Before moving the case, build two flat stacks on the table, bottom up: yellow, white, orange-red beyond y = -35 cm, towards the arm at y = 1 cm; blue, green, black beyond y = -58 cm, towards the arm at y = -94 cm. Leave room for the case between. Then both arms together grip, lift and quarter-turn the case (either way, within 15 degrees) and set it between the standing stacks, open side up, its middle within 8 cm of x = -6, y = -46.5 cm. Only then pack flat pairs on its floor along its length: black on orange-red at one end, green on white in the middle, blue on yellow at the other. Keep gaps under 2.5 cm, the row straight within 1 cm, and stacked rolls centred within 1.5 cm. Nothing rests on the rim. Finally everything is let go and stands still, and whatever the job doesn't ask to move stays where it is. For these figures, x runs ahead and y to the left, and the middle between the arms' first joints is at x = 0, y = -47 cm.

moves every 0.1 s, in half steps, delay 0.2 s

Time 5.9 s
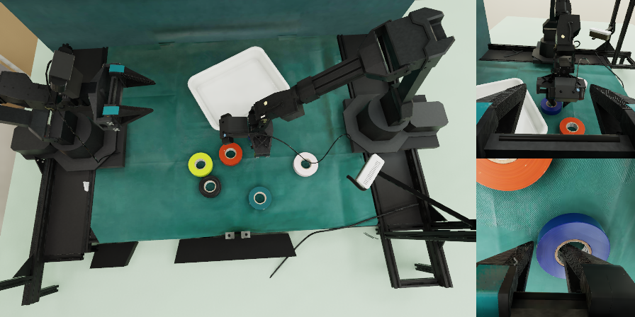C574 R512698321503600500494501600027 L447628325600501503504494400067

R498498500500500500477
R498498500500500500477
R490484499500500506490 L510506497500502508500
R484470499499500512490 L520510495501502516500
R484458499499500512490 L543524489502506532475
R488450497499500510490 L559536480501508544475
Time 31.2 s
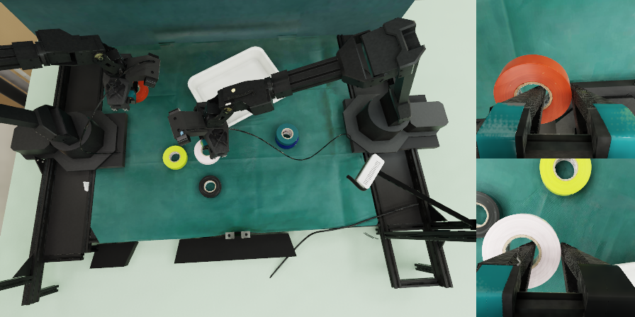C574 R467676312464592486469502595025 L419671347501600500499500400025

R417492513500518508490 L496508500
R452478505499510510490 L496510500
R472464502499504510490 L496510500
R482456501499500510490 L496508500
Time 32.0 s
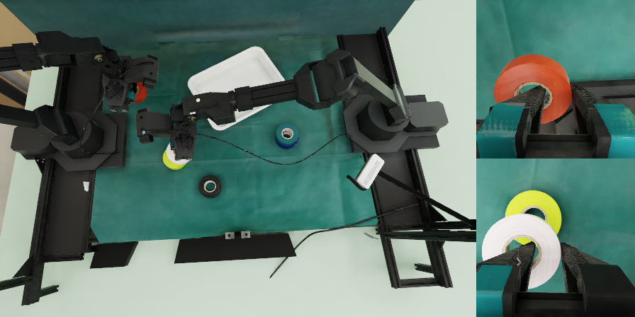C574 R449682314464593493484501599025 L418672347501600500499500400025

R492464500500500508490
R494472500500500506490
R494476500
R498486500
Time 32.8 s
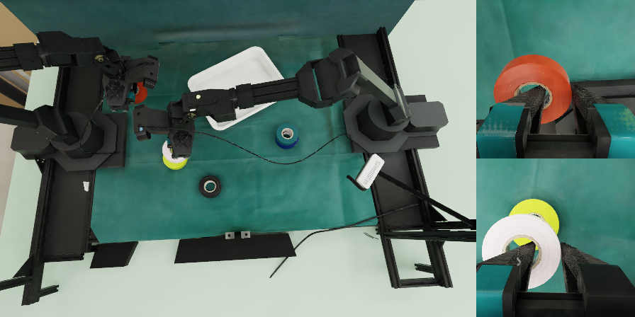C574 R447678314460591493484501599025 L417673347500600499499499400025

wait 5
R482522501500500498490
R468538502500500494490
R472548502500500494490
R484566505501500490490
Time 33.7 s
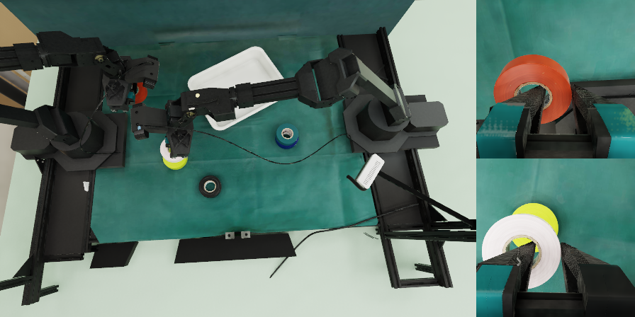C574 R445676313459591492484501599025 L417673347500600499499499400025

R488564503500500492490
R492564504500500494490
R496560502
R500554502
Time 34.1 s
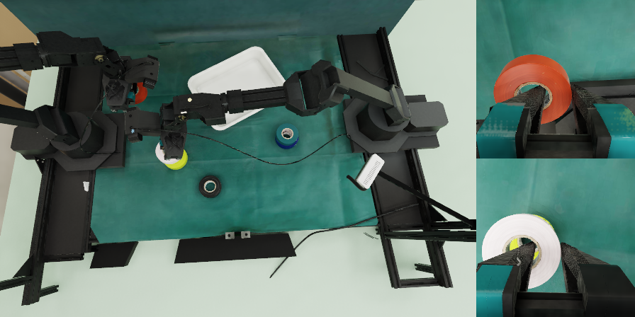C574 R442681314461592492484501599025 L417673347500600499499499400025

R502552502
R506554502500500494490
R508558502500500492490
R510560503500500492490
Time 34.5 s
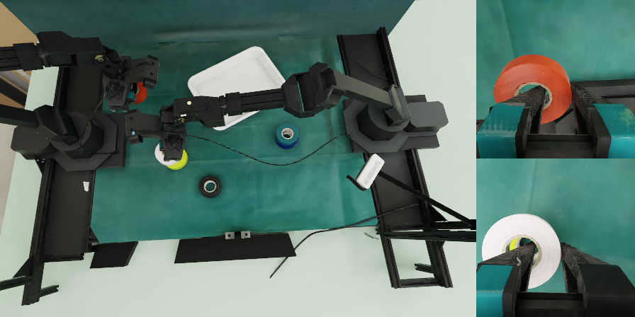C574 R440684313459591492484501599025 L417673347500600499499499400025

R510560503500500492490
R510554503500500492490
R510548503500500492490
R508542502500500492490
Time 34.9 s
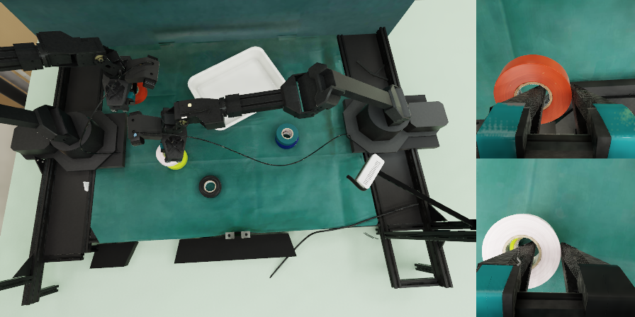C574 R440686313459591492484501599025 L417673347500600499499499400025

R508542502500500492490
R510540503500500492490
R506534502500500494490
R506526502
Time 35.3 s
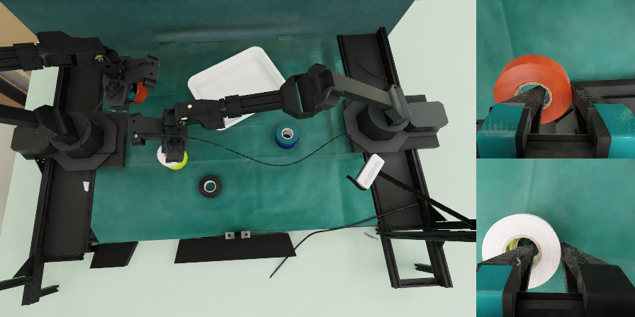C574 R441688313460591492484501599025 L417673347500600499499499400025

R504520502
R502510500
R502506500
hold
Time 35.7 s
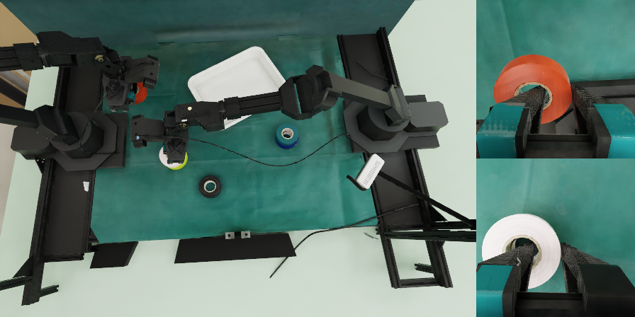C574 R441692314462592493484502599025 L417673347500600499499499400025

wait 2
R500498500500500500518
R500498500500500500518
R500498500500500500516
hold
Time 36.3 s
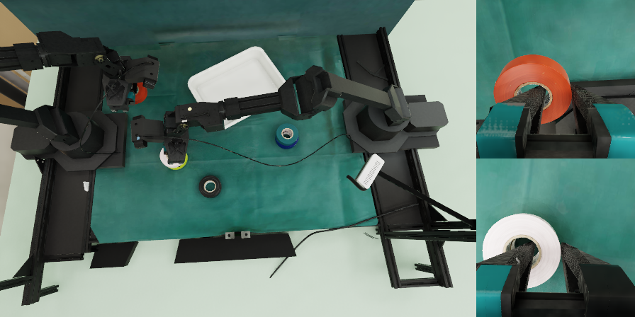C574 R441692314462592493484502599033 L417673347500600499499499400025

R496456500500500504500
R490414499500500508500
R496374500500498508500
R502346498500496506500
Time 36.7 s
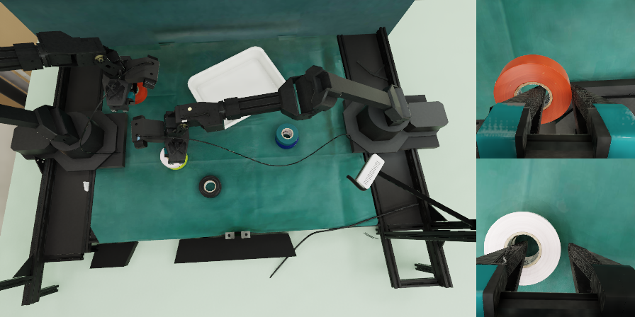C574 R442692314463593493484502599042 L417673347500600499499499400025

R538370466502484496500
R572408434505474484500
R596458402507468478500
R608494376508464474500
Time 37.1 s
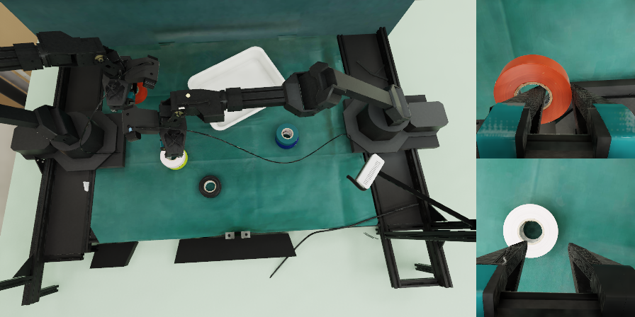C574 R445675313467594492480501598042 L417673347500600499499499400025

R610520372510464475500
R610532380512464475500
R599540396511466477500
R592546405513468479500
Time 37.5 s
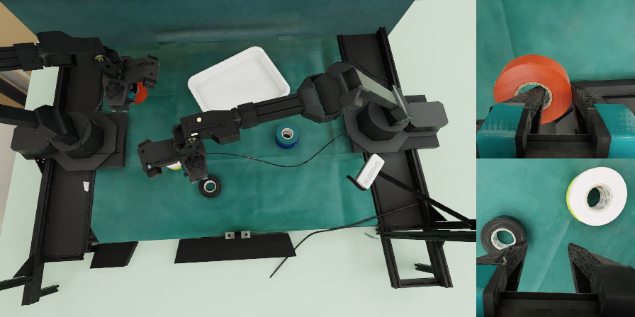C574 R461676297482598492463501593042 L417673347500600499499499400025

R562542436511476485500
R539538460507482490500
R517528485504490494500
R508522498504496496500
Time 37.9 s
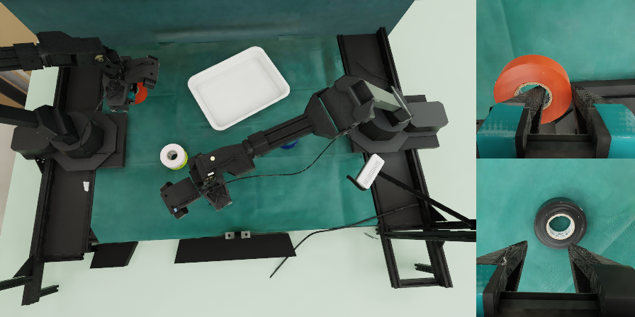C574 R477685280496600497445501584042 L417673347500600499499499400025

R506514500
R504510498
R504510498
R506510496
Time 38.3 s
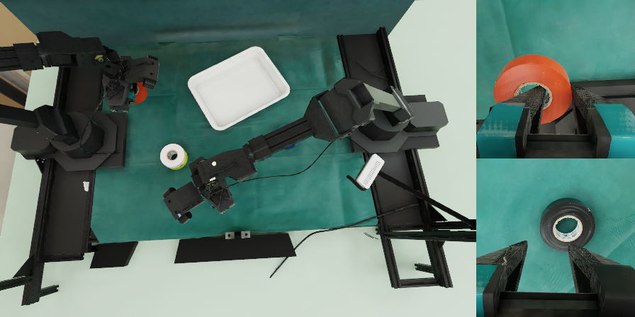C574 R478687279497600498443500582042 L417673347500600499499499400025

R504506496
R502504498
R502502498
hold
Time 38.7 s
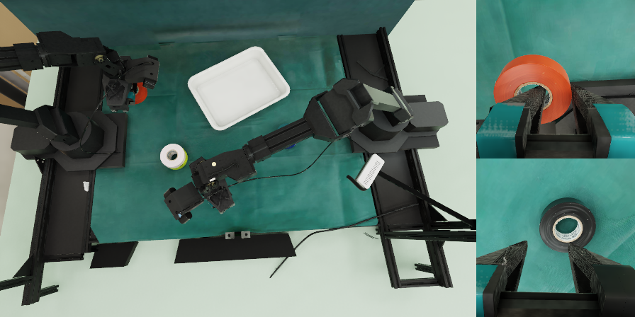C574 R478688280498600498443500582042 L417673347500600499499499400025

hold
hold
hold
hold
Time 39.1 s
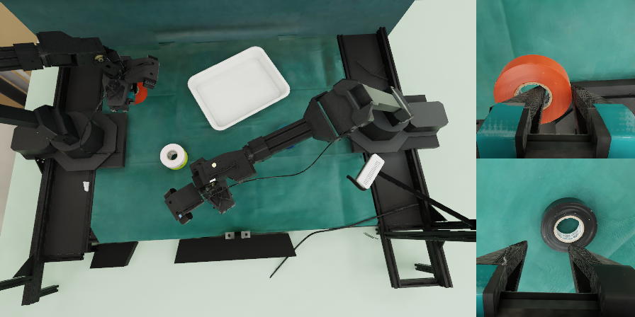C574 R478688279498600499443500582042 L417673347500600499499499400025

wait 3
R496518500
R492528500
R490534499
R492528500
R492520500
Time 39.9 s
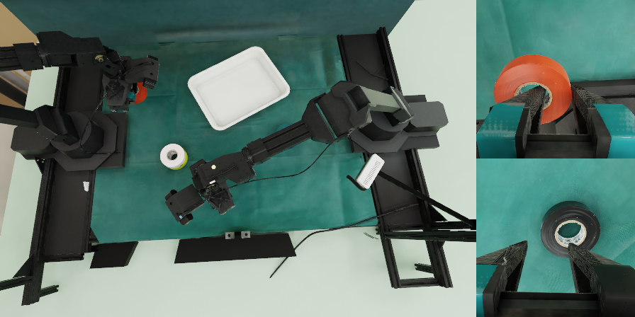C574 R478691279499600499443500582042 L417673347500600499499499400025

R494516500
R496514502
R498516502500500498500
R500518502
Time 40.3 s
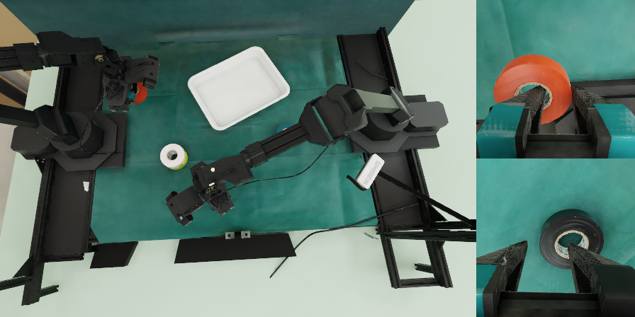C574 R477695279498600499443500582042 L417673347500600499499499400025

R500518502
R496508502
R496504502
hold
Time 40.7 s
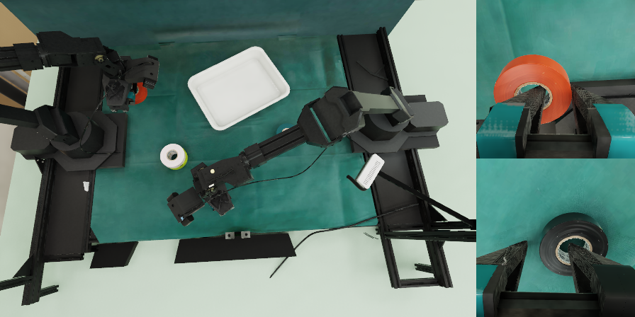C574 R478698279499600499443500582042 L417673347500600499499499400025

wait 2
R498496502
hold
R498498502500500500460
R498498502500500500460
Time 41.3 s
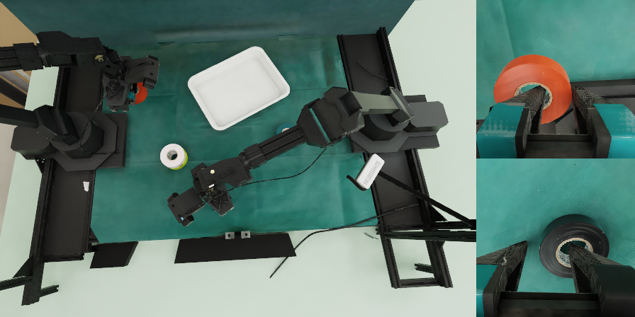C574 R477699279499600499443500582042 L417673347500600499499499400025

R498498502500502500472
R498496502500502500480
R498500502500502500480
R496498502500500500480
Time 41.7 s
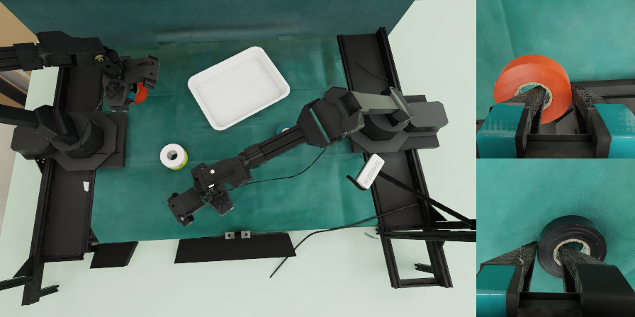C574 R478699279500600499442501582022 L417673347500600499499499400025

R490462499498500502490 L504494492
R484424495 L509484485502502498490
R504404506498506504490 L520484469
R527400518500510502490 L531484460502506496490
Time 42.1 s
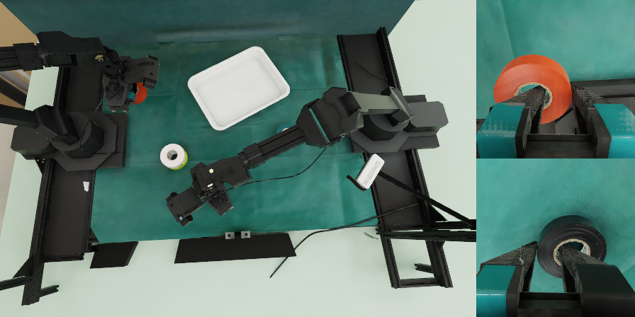C574 R477696279500600499443501582022 L417673346500600499499499400025

R567414544500518502490 L542486440502510496490
R598428564500524500490 L551488427500510494490
R617450579500526500490 L555490415500512494490
R625466586500528498490 L559492413500512494490
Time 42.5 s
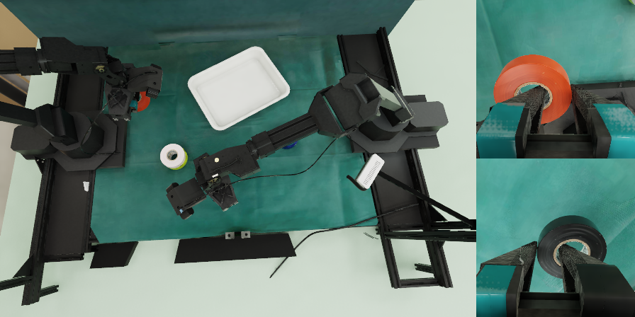C574 R483683283501600499449501586022 L421671338500600500497500400025

R629474586500528498490 L562496412500512496490
R631476582500528500490 L562500410500512496490
R631478584500526500490 L560508407500512498490
R633482582500526500490 L558512407500512500490
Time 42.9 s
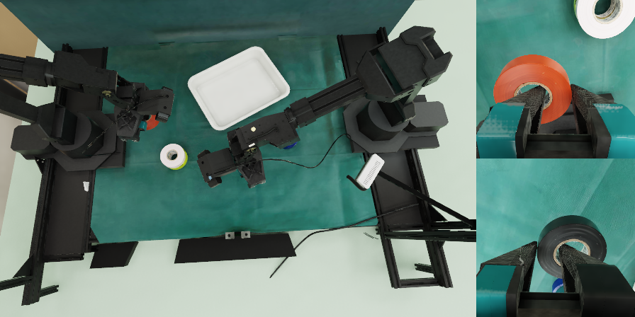C574 R501678296501600499462501593022 L429671325502600499491499400025

R629496582502526498490 L551518419500510502490
R625504580502526498490 L544518431502508502490
R597518560502520498490 L533518450
R570528542500514498490 L526516464500506498490
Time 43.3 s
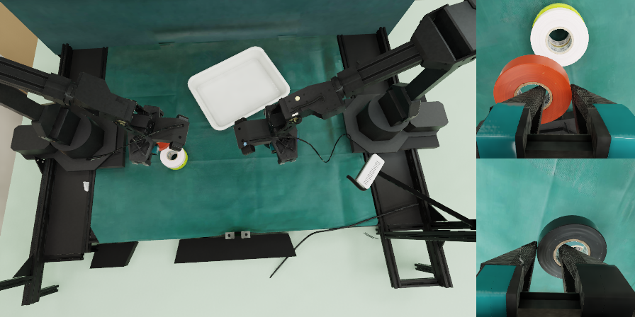C574 R522674310500600499478501597022 L437674310500600499485499401025

R541526521500508496490 L517506481
R521518509 L513498491
R514514503 L510494495
R510512503 L510494495
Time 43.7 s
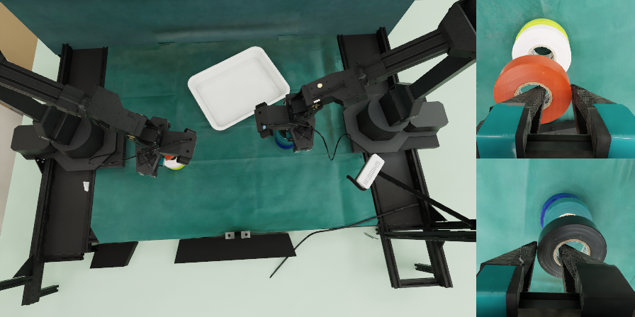C574 R534675318499600499487501599022 L441678303498600500482499402025

R512512503 L508492495
R512510503 L508492496
R508508502 L506494496
R504506500 L504496498
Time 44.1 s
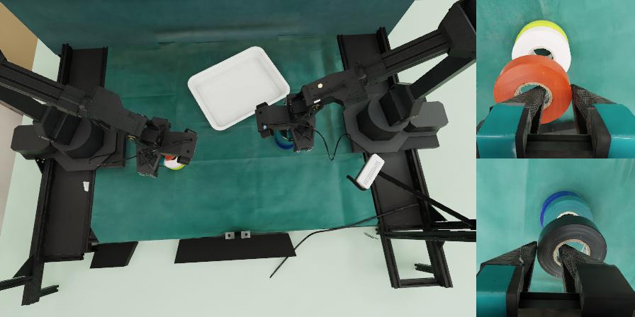C574 R535676319500600499488501599022 L441678303499600500482499402025

R502504500 L502496498
hold
hold
hold
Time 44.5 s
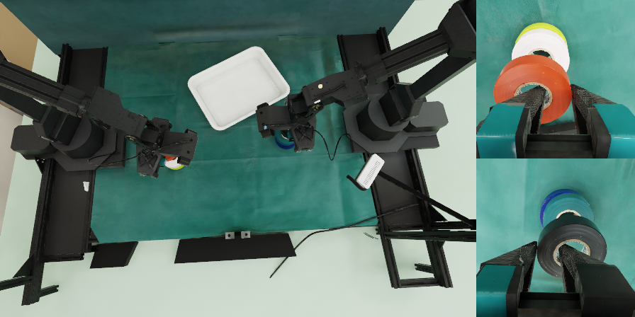C574 R536677319501600499488501599022 L442677303499600500482499402025

hold
R498514502 L506510498
R494526504 L514522495
R494536504 L512534495
R496536506 L508536496
R498526504 L504528498
R498522502 L498528500
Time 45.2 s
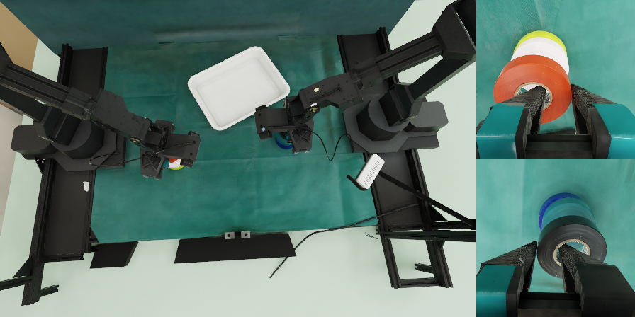C574 R535681319501600499489501599022 L444680302501600499482499402025

R500520502 L494528502
R500520502 L490530503
R500518502 L488528503
R500518502 L488528503
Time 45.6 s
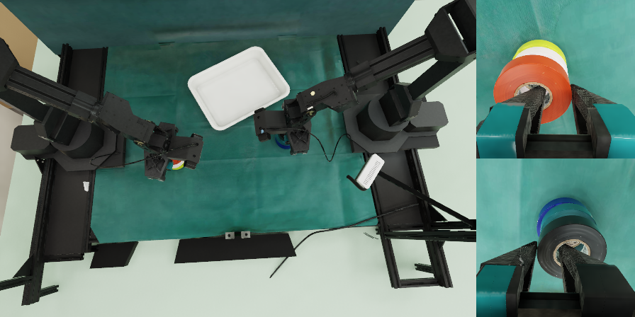C574 R535684319501600499489501599022 L446683301502600499482499402025

R500520502 L490528503
R500520502 L488530503
R500514502 L490524503
R502508502 L488518503
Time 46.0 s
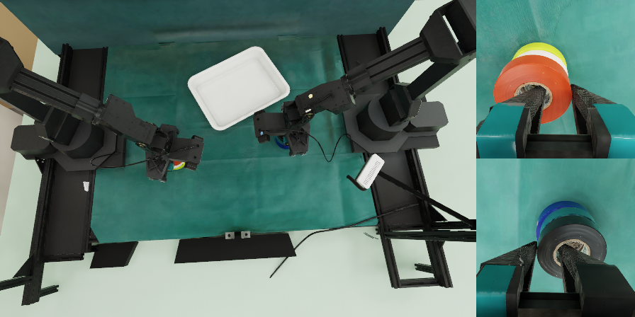C574 R534687319501600499489501599022 L446686301502600499482499402025

R502504502 L488512505
L488510503
L488510503
L488510503
L490510503
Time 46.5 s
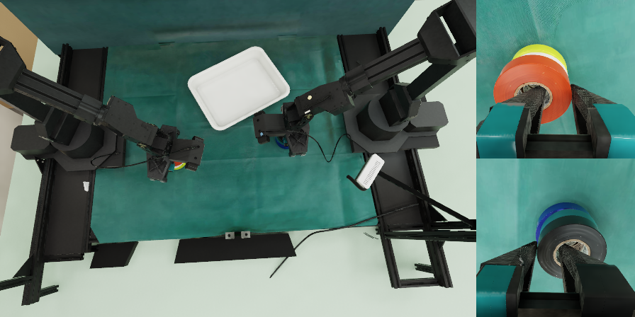C574 R534688319501600499489501599022 L446687301502600499482499402025

L494506502
L498504502
hold
hold
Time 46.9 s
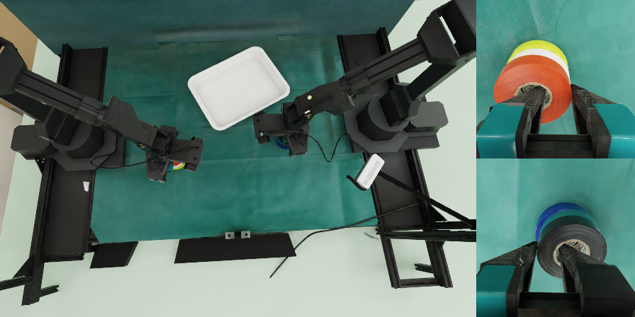C574 R534689319501600499488501599022 L444688302500600500482500402025

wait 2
R500500500502498500522 L502498500500498500519
R500500500500498500522 L500498500500498500519
R500500500500500500518 L502498500500500500516
hold
R494476498500500502500 L504482500
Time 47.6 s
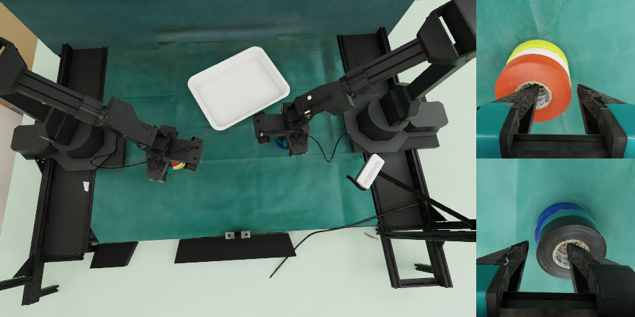C574 R535689319501600499488501599041 L444689302500600500482500402041

R490456495500500504500 L510466499498500496500
R487426511496510506500 L512440501500504494500
R486408525492522507500 L514420503502508492500
R488424569486544507500 L518424541510526493500
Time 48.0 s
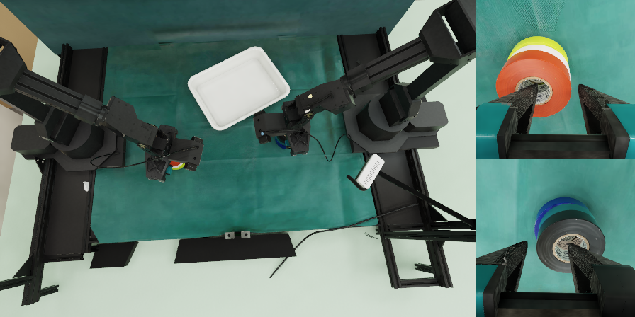C574 R535687320503600500488501599042 L444688302498600500482500402042

R490446604482558505500 L523436580517542491500
R490468628480568507500 L529460610521548489500
R488478634479568509500 L533474622521548487500
R486488631479568513500 L532488624521550485500
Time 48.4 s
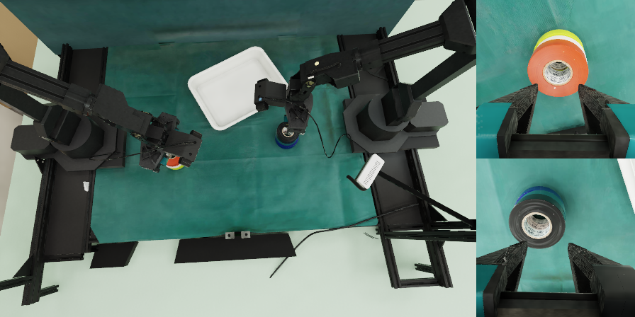C574 R535677332501600491514509599042 L446677310501600506464507407042

R486494631479566513500 L530498624519550485500
R484500631481566515500 L529506622519550483500
R482502633483566517500 L529512622517550481500
R478508629487564519500 L529518610515546481500
